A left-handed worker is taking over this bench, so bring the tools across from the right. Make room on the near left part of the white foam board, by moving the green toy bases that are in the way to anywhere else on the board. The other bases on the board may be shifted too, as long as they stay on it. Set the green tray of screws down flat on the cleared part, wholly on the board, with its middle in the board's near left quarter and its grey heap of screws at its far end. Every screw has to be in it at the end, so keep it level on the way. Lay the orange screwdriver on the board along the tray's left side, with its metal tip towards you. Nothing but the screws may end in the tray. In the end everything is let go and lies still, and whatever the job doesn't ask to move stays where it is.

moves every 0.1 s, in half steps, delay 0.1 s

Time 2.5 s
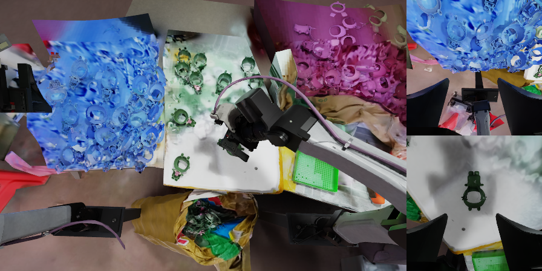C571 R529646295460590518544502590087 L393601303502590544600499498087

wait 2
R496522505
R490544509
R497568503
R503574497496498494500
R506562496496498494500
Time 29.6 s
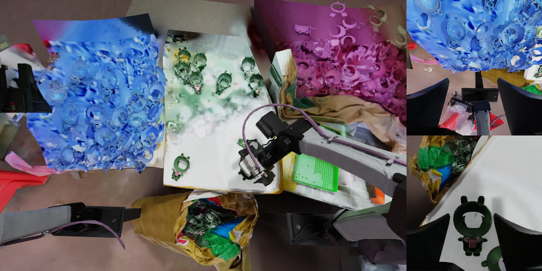C571 R538664271441567455442504582078 L393601303502590543600499498087

R491442501
R490418505502498505500
R483396518509500510500
R459390522518498510500
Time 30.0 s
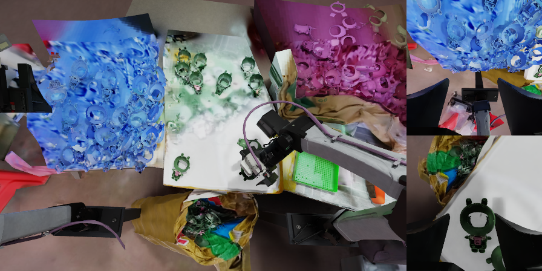C571 R539659269442566452442509581078 L393601303502590543600499498087

R439392519520496509500
R419424515522492503500
R416456511522494497500
R418482512522496493500
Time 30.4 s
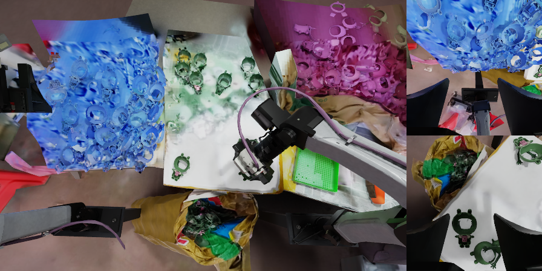C571 R529645271441567455438498578078 L393601303502590543600499498087

R418498517519498487500
R418504518520500486500
R416500522523500489500
R414498522524500491506
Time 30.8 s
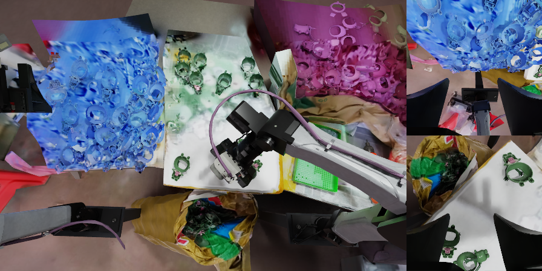C571 R513646271447574459433493574078 L393601303502590543600499498087

R414498523524498491506
R412498523524498491500
R414500522524498491500
R421500520524498491500
